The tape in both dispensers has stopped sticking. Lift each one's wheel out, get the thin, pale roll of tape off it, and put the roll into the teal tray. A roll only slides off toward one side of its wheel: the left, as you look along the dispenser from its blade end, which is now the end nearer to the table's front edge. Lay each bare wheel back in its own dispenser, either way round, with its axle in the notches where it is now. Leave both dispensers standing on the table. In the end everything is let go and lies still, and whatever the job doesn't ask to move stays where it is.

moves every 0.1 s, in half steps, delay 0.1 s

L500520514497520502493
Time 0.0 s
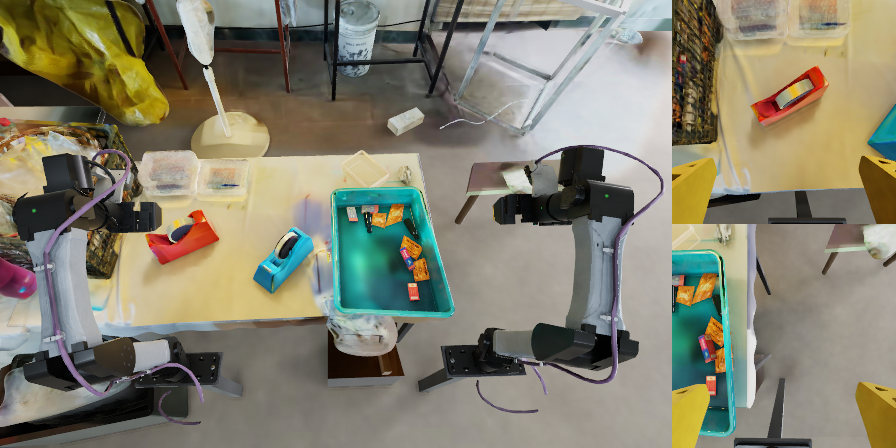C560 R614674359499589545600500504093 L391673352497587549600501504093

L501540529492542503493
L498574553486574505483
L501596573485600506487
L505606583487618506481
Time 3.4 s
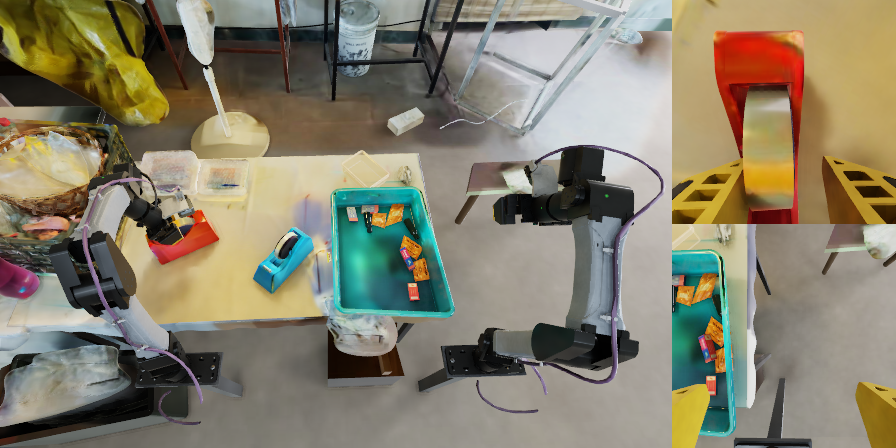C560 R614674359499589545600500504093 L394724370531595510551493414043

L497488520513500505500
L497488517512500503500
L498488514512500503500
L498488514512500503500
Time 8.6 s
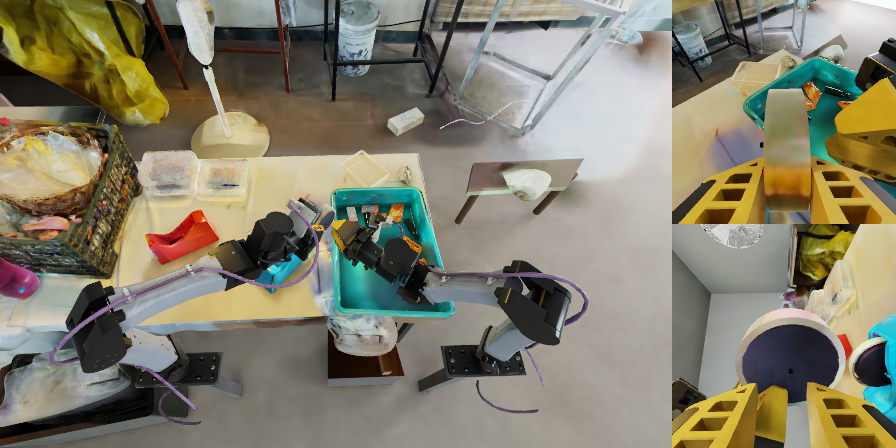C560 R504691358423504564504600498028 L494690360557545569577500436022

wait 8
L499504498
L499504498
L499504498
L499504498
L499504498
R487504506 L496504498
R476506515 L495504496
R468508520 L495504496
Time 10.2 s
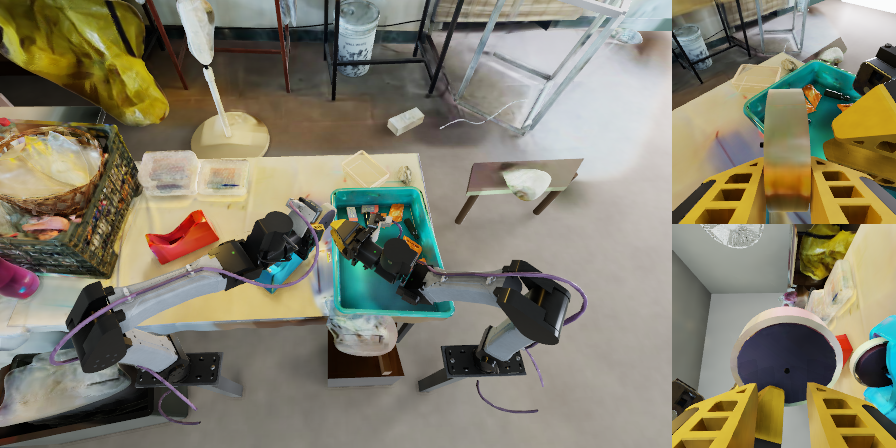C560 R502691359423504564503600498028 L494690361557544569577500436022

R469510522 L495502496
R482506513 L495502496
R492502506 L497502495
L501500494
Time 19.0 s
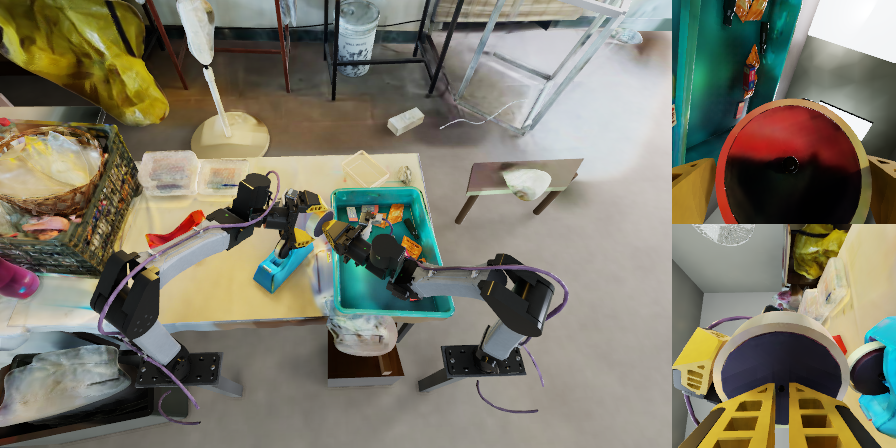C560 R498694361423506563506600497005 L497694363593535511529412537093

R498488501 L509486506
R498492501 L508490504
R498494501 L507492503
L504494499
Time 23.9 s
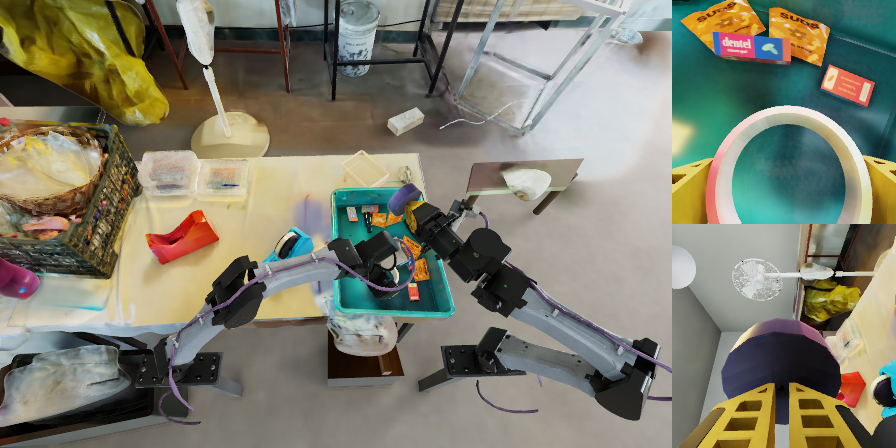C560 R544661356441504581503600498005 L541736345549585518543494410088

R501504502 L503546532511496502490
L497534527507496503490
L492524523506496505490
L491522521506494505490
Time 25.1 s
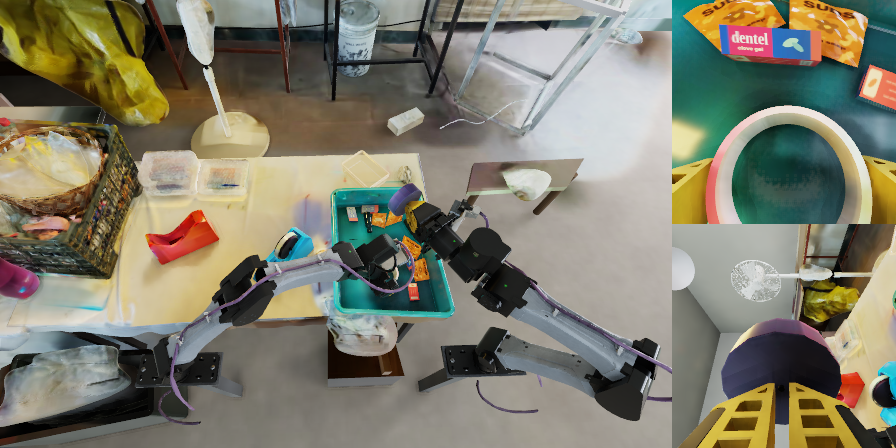C560 R545661356442504581503600497005 L542743350548584524544500410088

L499504496
L499504496
L499504496
L499504496
L499504496
L499504496
L499504496
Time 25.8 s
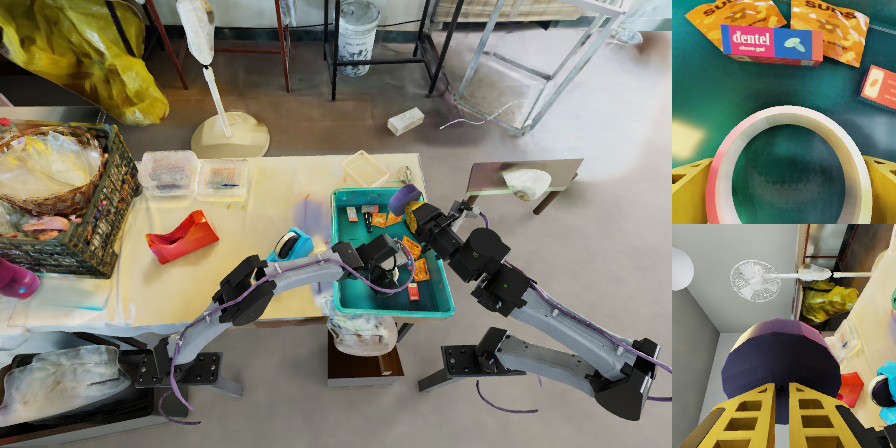C560 R545662356442505581503600497005 L542743350548584524544500410088

L499504496
L499504496
L499504496
L498504497
L498502497
hold
L499502498498500501514
L499502498498500501506
L499502498498500501505
hold
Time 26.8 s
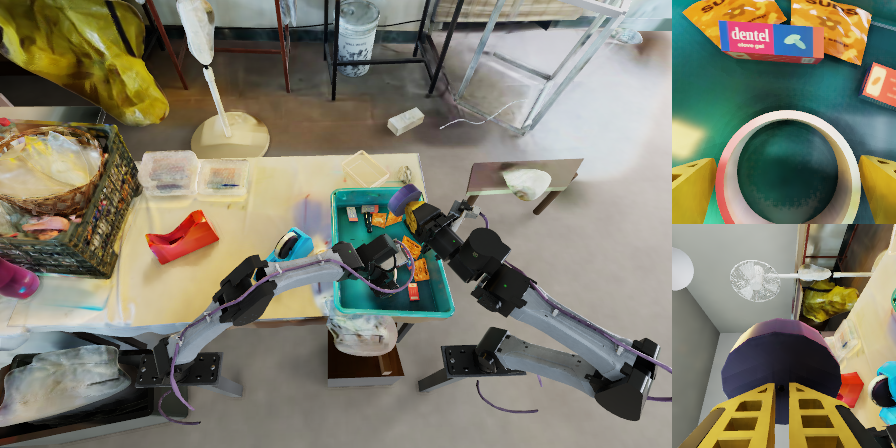C560 R545662356442505581503600497005 L542744350548585524544500410092

L500492500
L502492499
L495466496
L489438495
L470392492504498495500
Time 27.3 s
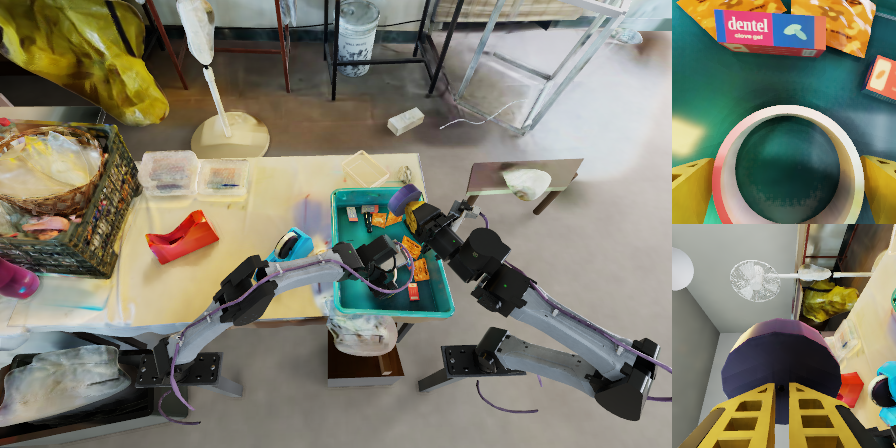C560 R545662356442505581503600497005 L541745349546586523544500410092

L457344491507496490500
L426302496515488477491
L406280506523480467491
R480512502500498500496 L380292517531472458485
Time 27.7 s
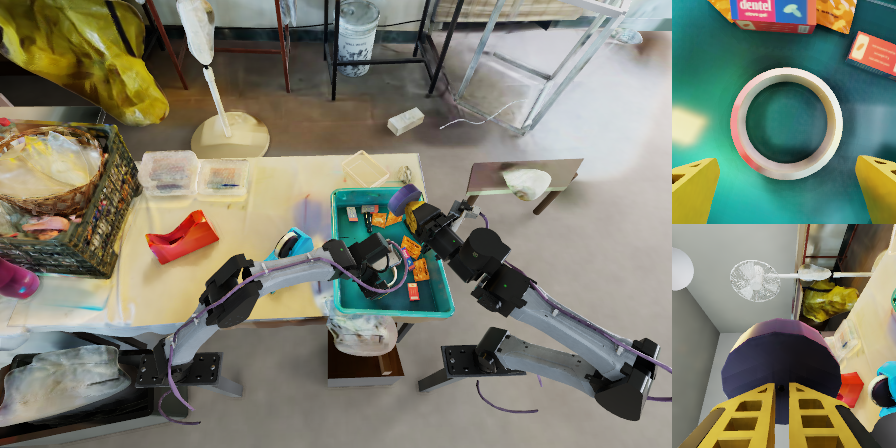C560 R545662356442505581503600497005 L531734345544587522545500411086

R457526506500494500496 L376308537536466450490
R422548511500488500496 L373326542539462448485
R395562511501484502496 L375328545541460447490
R382564510502480503496 L375324542542460445485
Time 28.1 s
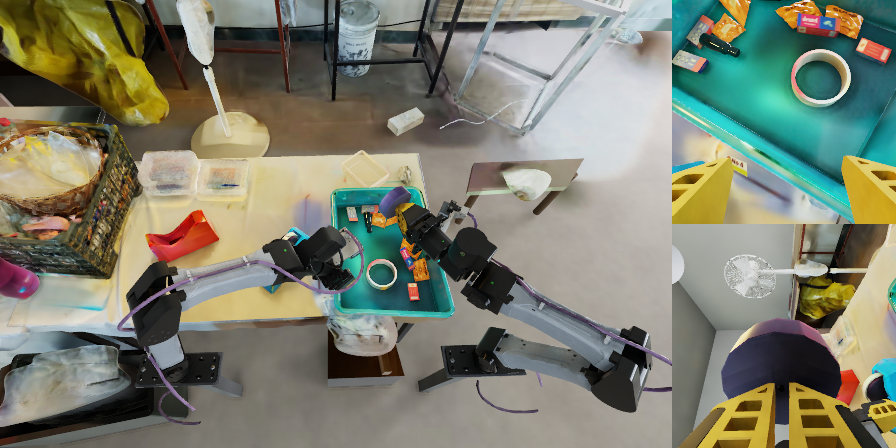C560 R538668358439507579506600495005 L508715345551578537556503417067

R381554509506480508496 L371318540544460444490
R382542510508480511496 L391332541542462445482
R378536508509480513496 L411350541540464449487
R377532507509478513496 L468394538531474461489
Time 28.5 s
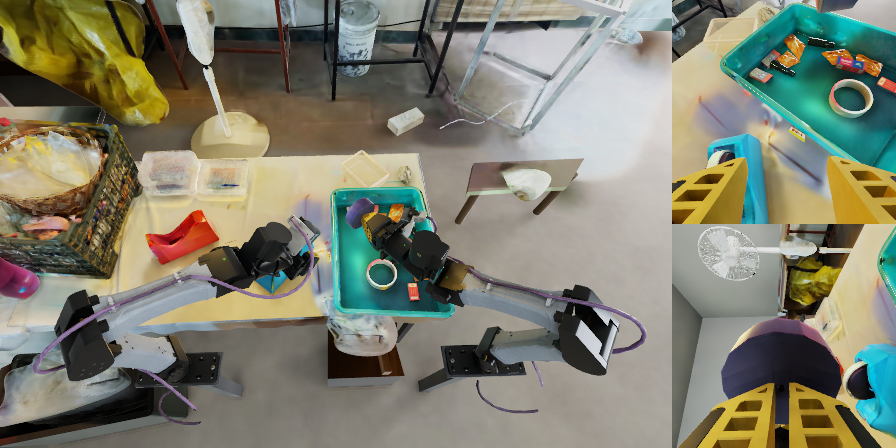C560 R520685361433512573510599493005 L488696349556560557570503429046

R374518506512478516496 L508432531522482472500
R393490505512480521496 L519450526517488478500
R412474501512482521496 L514456520512490482500
R443462496510488517496 L509452513512494482500
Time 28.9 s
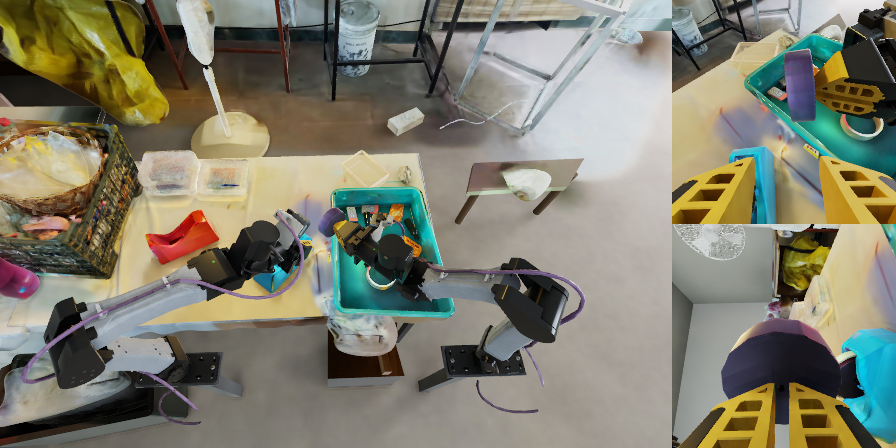C560 R504697362427513567511599493005 L486692352555553565575503434039

R462458495510492515496 L507446510513494481500
R473464493508494511496 L507446510513494481500
R475472493506494508496 L507448510512494482500
R477476495505494507496 L506454508511496485500
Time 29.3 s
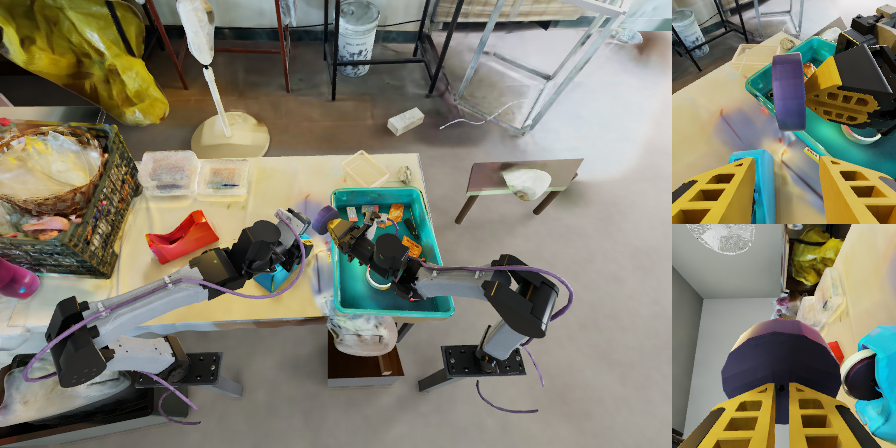C560 R501695363425508566507600496005 L486691353555551566576502435039

R477480495503494505496 L502460506509498489500
R479482495503496505496 L501468502506498491500
R488490497 L500474500505500494500
R494498499 L499478498504500495500
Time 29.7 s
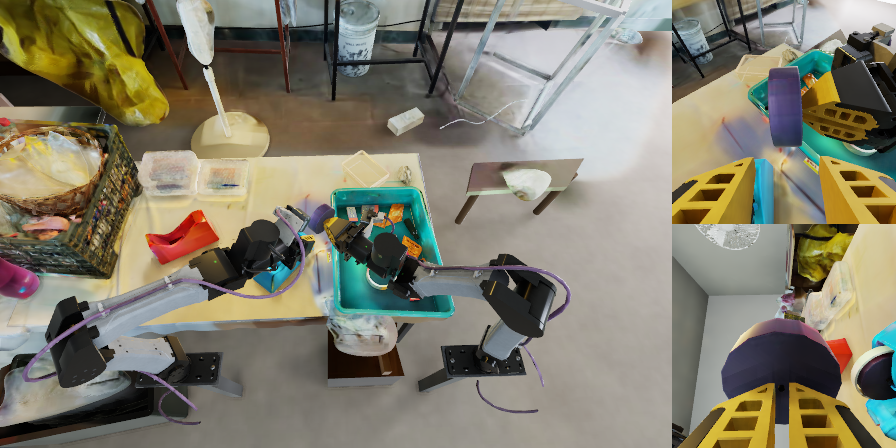C560 R499692362423505564504600498005 L487689354556547568577501436039

L497482500
L499488498
L500496500
hold
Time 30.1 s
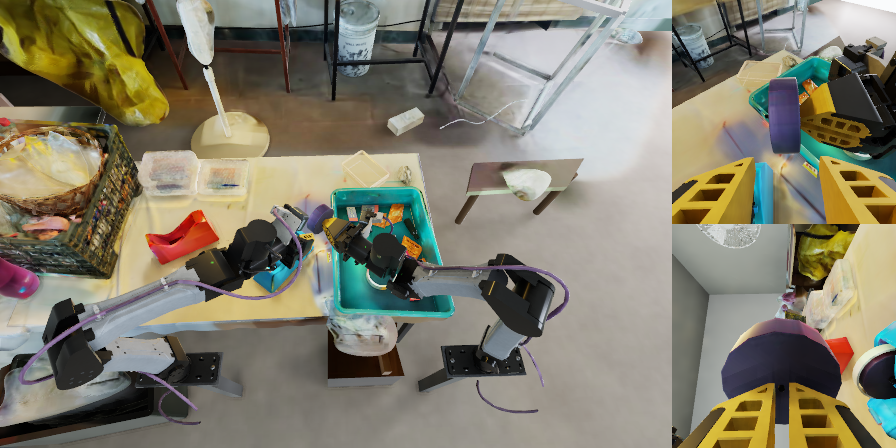C560 R498692362423504564504600498005 L487686354557544569577500436039

hold
hold
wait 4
L514508517
L527514535
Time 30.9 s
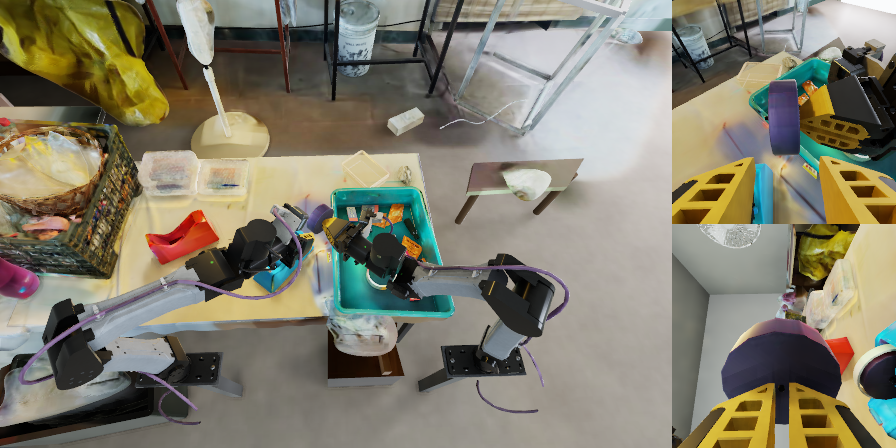C560 R498692362423504564504600498005 L487685354557544569577500436039

L538526547
L543544550
L530544535496502505500
L521528519
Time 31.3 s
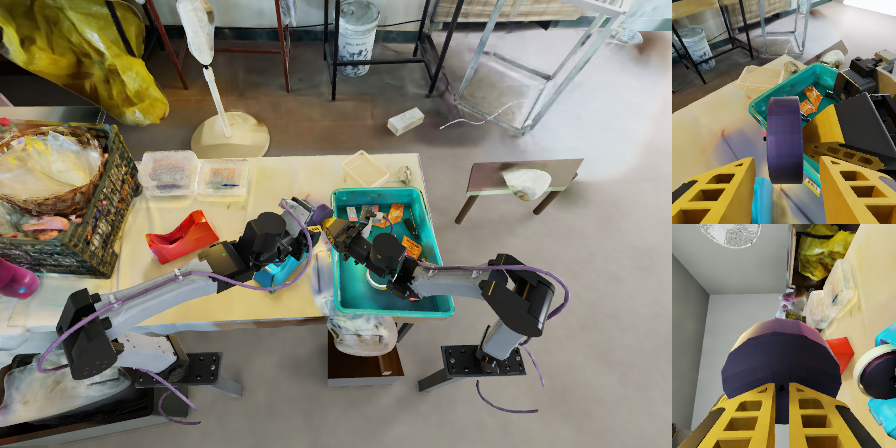C560 R498692362423504564504600498005 L491687359556544570578500437039

L513512511
L510508507
L509514506
L509516506
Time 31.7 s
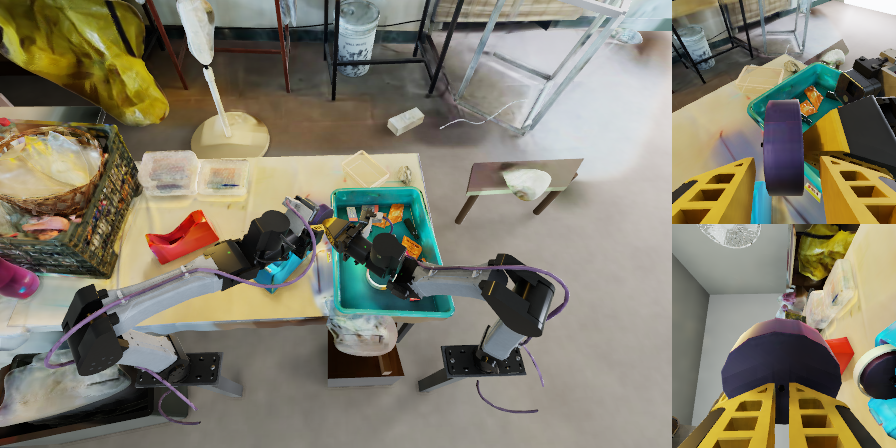C560 R498692362423504564504600498005 L493687360556543570578500437039

L507518507
L503516505
L501508502
hold
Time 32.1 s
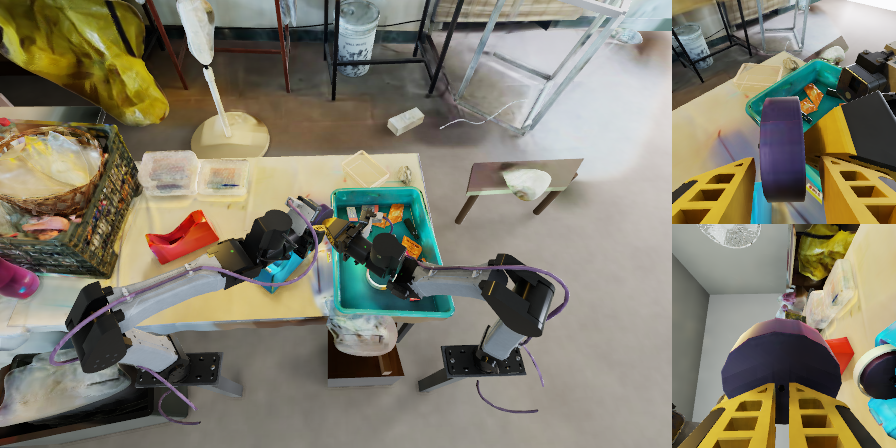C560 R498692362423504564504600498005 L493690361557545569577500436039

hold
hold
L500502500500500500471
L500502500500500500471
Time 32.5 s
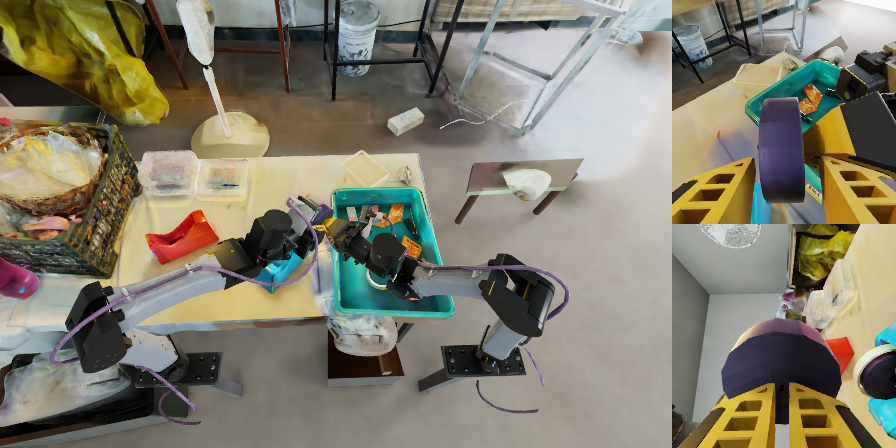C560 R498692362423504564504600498005 L493689361557545569577501436032

L500502500500500500484
L502502496500502500488
L502502496500502500488
L500502497500500500488
R500502500500500500519 L500502497
R502502499500500500519
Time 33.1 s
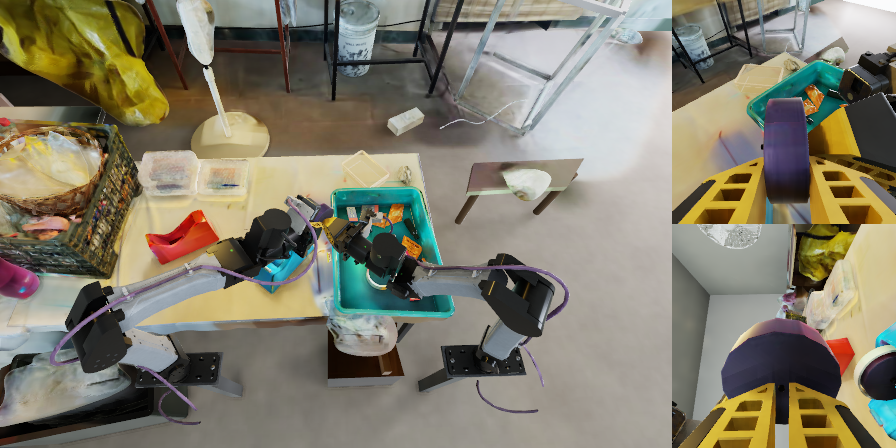C560 R498692362423504564504600498008 L493689362557544569577500437022

R502502499500500500514
hold
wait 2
R515502490 L478504511498502501490
R529502479 L457504526497502502490
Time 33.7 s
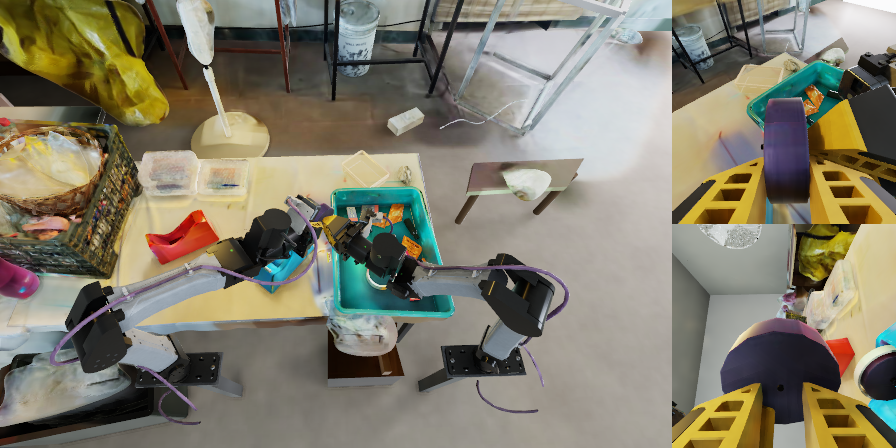C560 R498692362423504564504600498022 L493689362557544569577500436022

R552504463 L406506530489506513490
R573496451 L362502530482510520490
R568480451502500503505 L329502511476518529490
R554474459503498505505 L319502494470524534490
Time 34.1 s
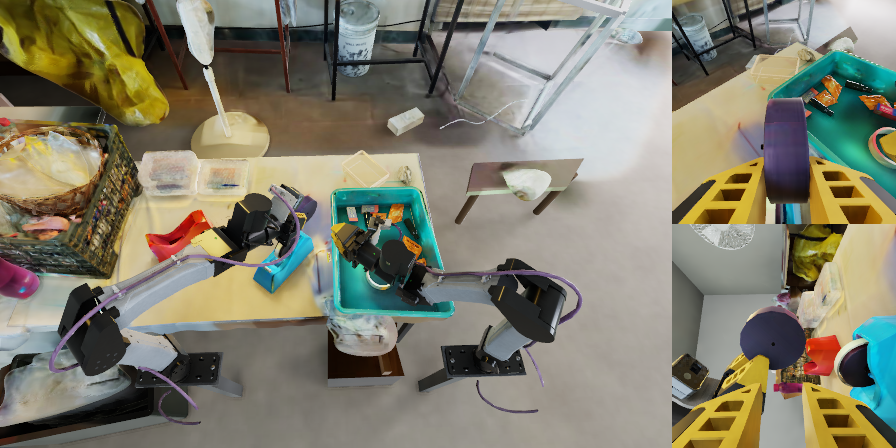C560 R505695358423507564506600497023 L478691370554550568578501437022

R532484472 L327506481465532537490
R518498480 L332506475462536537490
R511502487 L335512468460538536490
R511500487 L335528465453538538490
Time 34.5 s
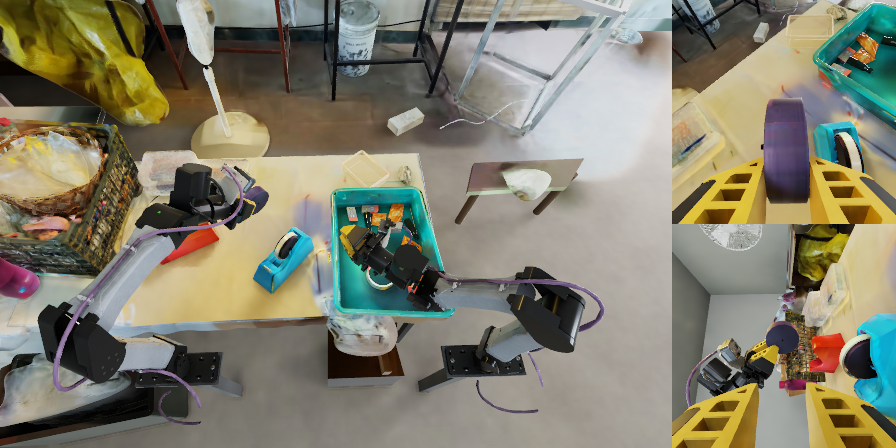C560 R510692355423504564504600498027 L443687376546567558573508433022

R511500487 L338542463448540537490
R511500487 L338544456445540537490
R507498490 L342536451446538534490
R503498493 L345532448446536531490
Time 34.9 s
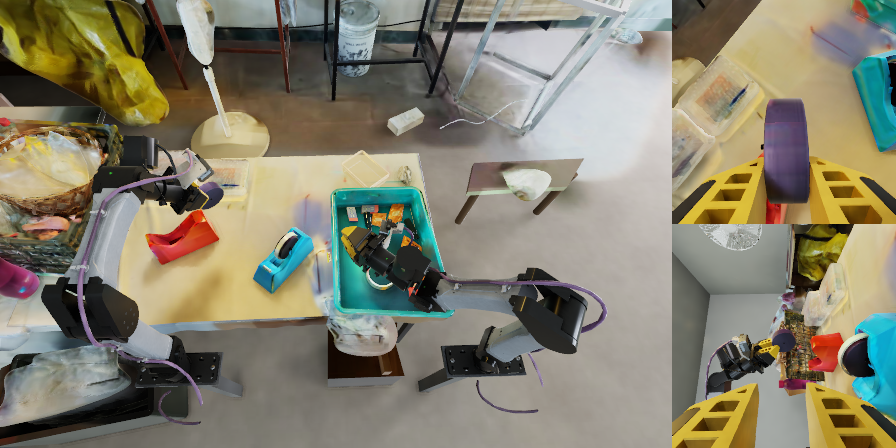C560 R511692354423504564504600498027 L413690381535584541564510424022

R502502496 L381554443450532523490
R502506499 L409582437454526518490
R502506499 L457592433460520509490
L485584442468514503490
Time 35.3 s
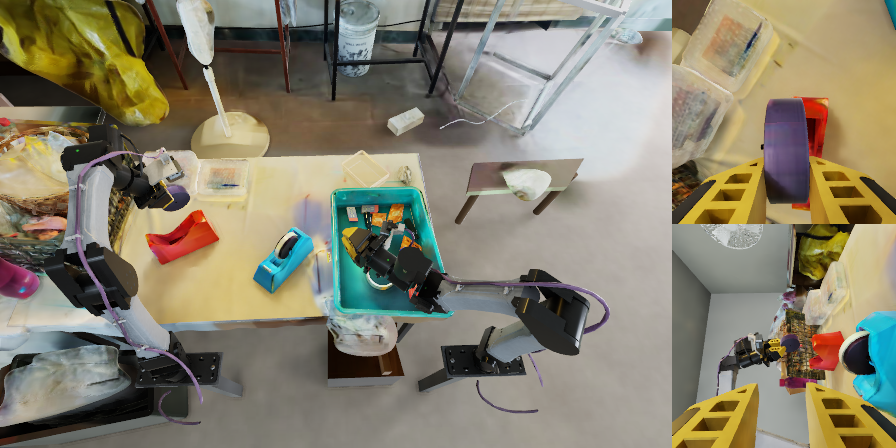C560 R511692354423504563504600498027 L395696381528591529556509418022

L500560451476508500490
L502532464482504498490
L500510473489502498490
L500504473489500498490
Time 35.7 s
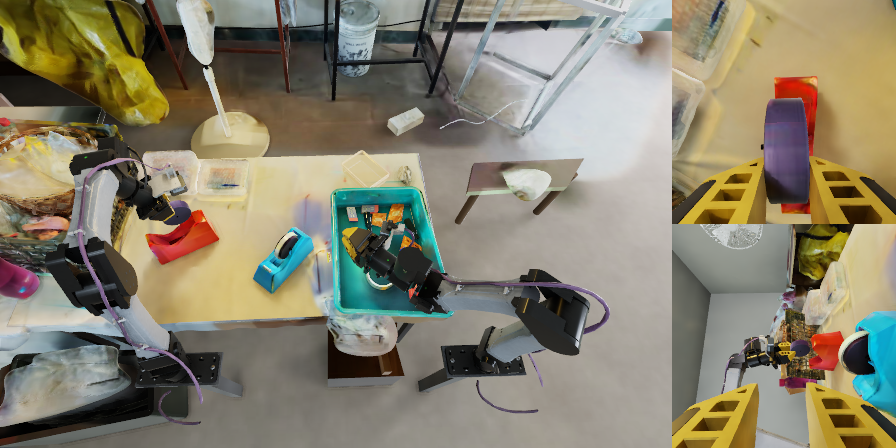C560 R511692354423504563504600498027 L394705377528594521552503414022

L504504470486500498490
L504506468486500498490
L502504472486500498490
L504504470488500497490
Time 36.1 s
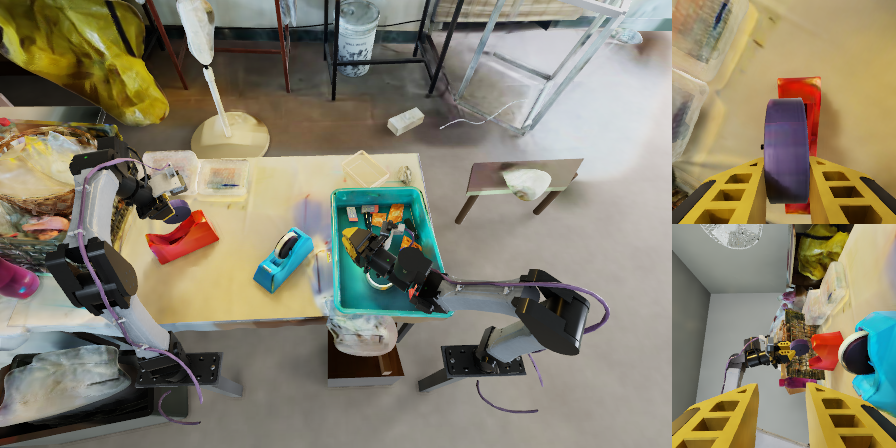C560 R511692354423504563504600498027 L394705378528594521551504414022

L503504473488498497490
L502502479490498497490
L501502487494498499490
L500500493
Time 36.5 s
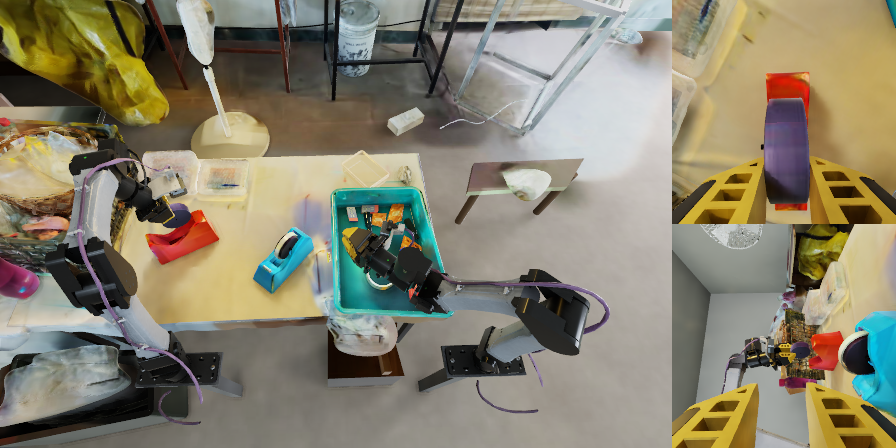C560 R511692354423504563504600498027 L394705375529594517551499414022

hold
hold
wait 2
L498510504
L497522507
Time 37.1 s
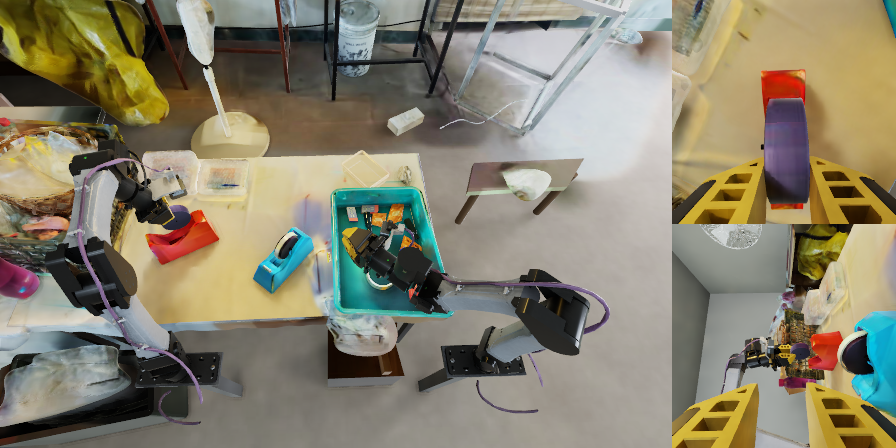C560 R511692354423505563504600498027 L394706374529594515551498414022

L498532511
L496536518506500501490
L495534523510500503490
L493534525511500502490
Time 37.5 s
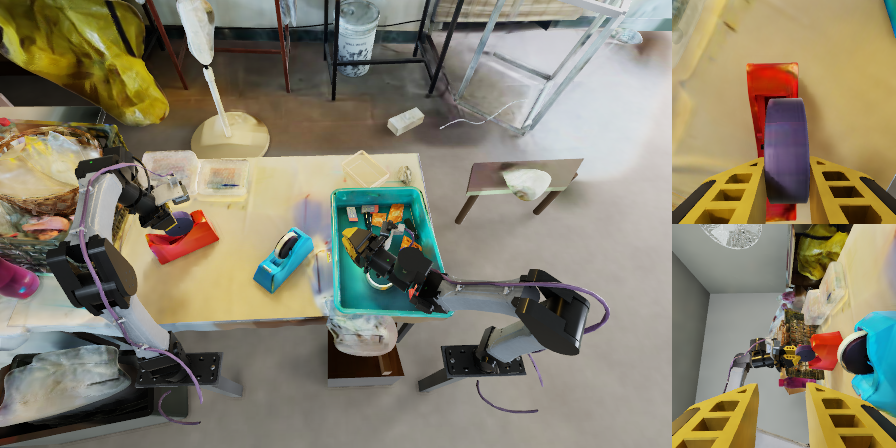C560 R511692354423505563504600498027 L394711372530595512551494414022

L498536521511500502490
L501540519508502501490
L507538517506502501490
L509540516
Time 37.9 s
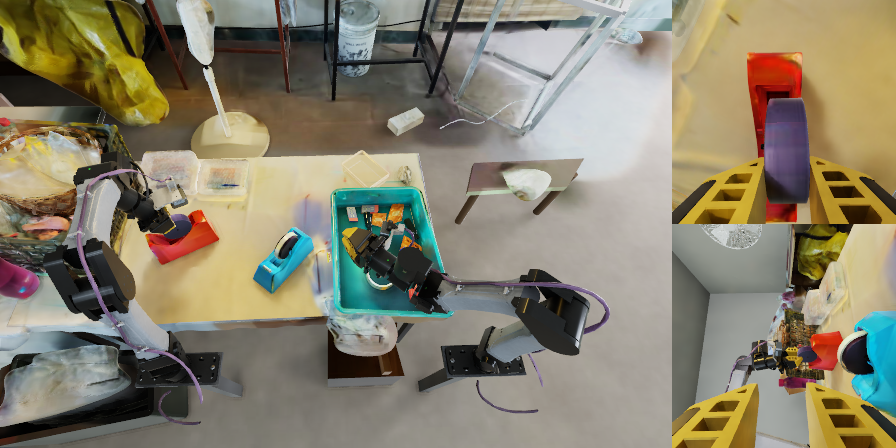C560 R511692354423505563504600498027 L393713371529595515553497415022

L509540513
L509540513
L509538516
L509538516
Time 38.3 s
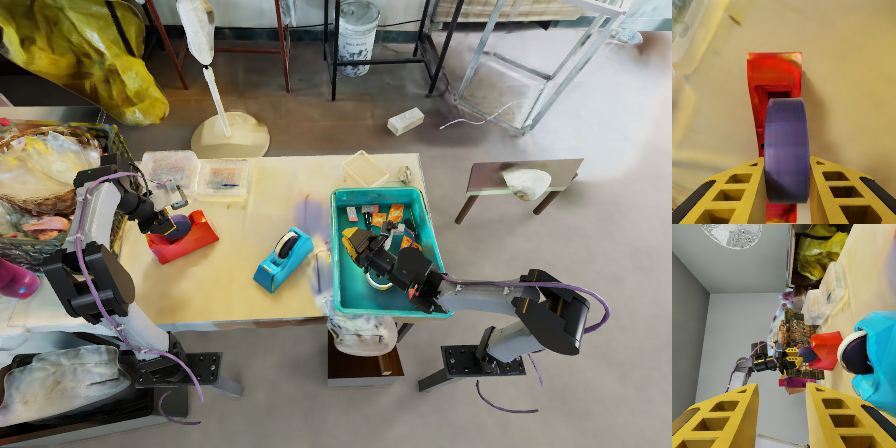C560 R511692354423505563504600498027 L393713371528594517553500415022

L509538516
L509538516
L509538516
L509538516
L509538516
L509538516
L505510507
L500480500497504500490
L498446504
L499414506
L505432521
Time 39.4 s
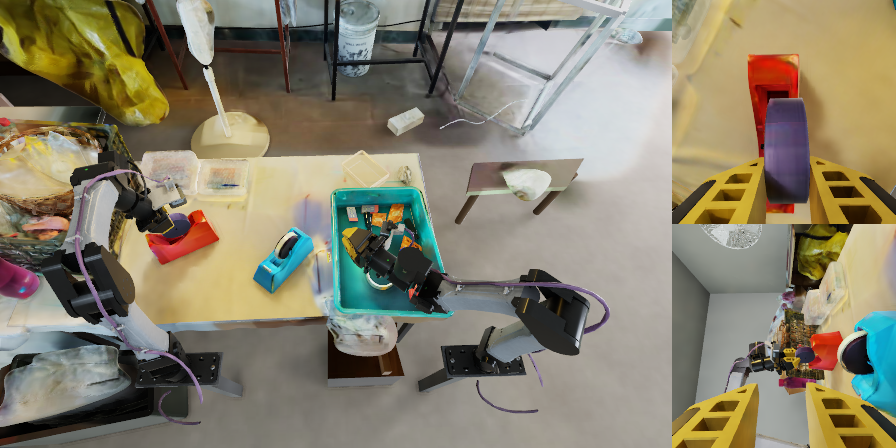C560 R511692354423505563504600498027 L393708371528594518553500415022

L511470526495504496490
L513516518489504495490
L510534515489504495490
L513530511495504496490
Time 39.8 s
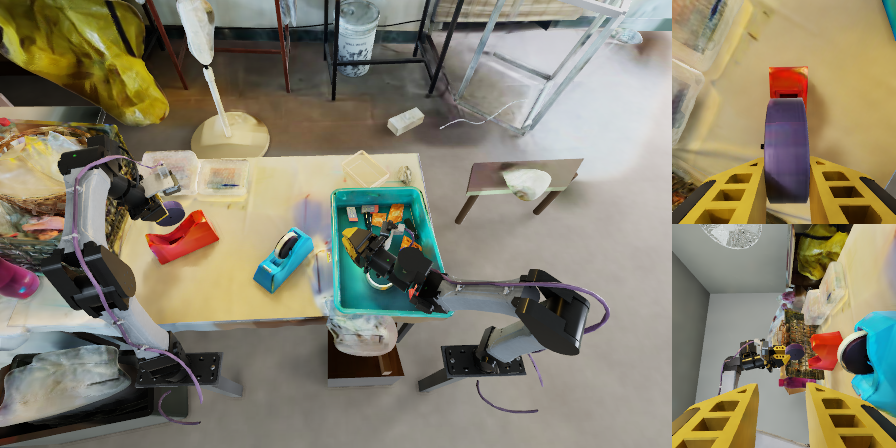C560 R511692354423505563504600498027 L392701374528594519553501415022

L511530509
L510526510
L510516517
L508510521506504501490
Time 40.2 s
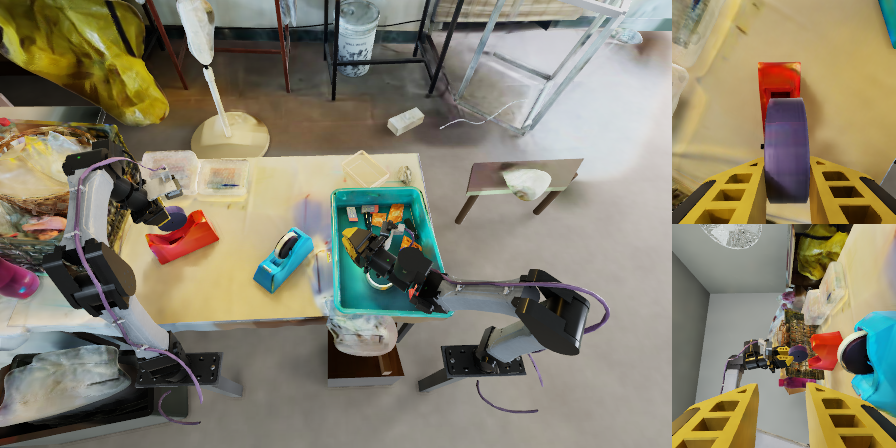C560 R511692354423505563504600498027 L393704372529595514553497415022

L506508523506502501490
L508508521
L508508521506504501490
L506508518
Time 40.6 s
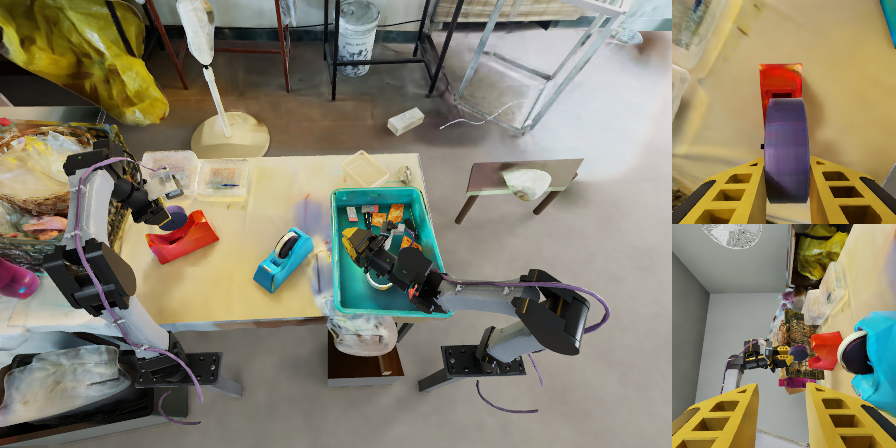C560 R511692354423505563504600498027 L393704373529595515552498415022

L502508513
L499508508
L501508504
L501504502
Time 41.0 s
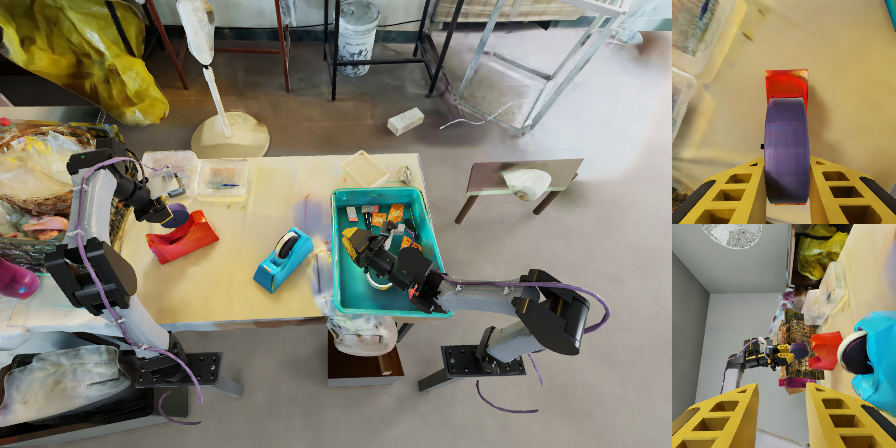C560 R511692354423505563504600498027 L393705375528594517551500414022

hold
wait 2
L503514500
L504526502
L504538502
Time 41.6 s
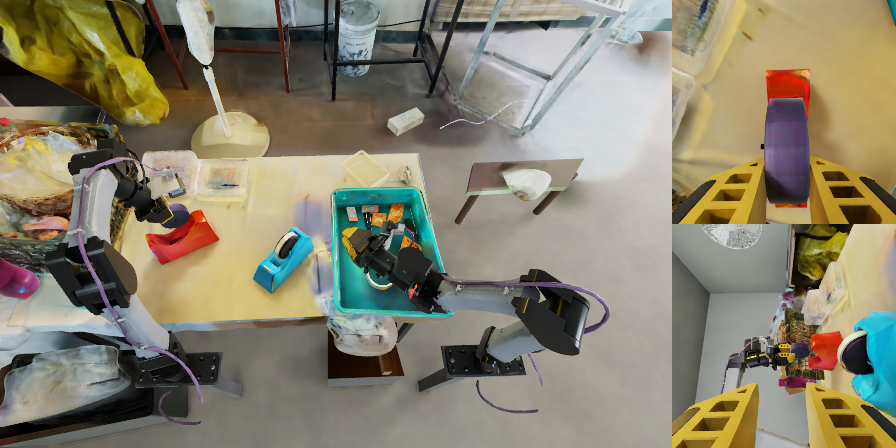C560 R511692354423505563504600498027 L394706375529594516551499414022

L502540506
L499536508
L497532510
L499526506506498501490
